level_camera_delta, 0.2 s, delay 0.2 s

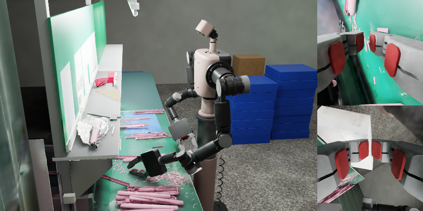R 235 1012 1782, 40 65 -65, 87 -48 6, 9. L -170 1007 1616, -70 52 50, 37 85 -37, 22. Camera 1027, 0 34 94, 100 0 0

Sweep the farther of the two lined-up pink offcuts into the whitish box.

R500500500500500500499 L510501513500499499500
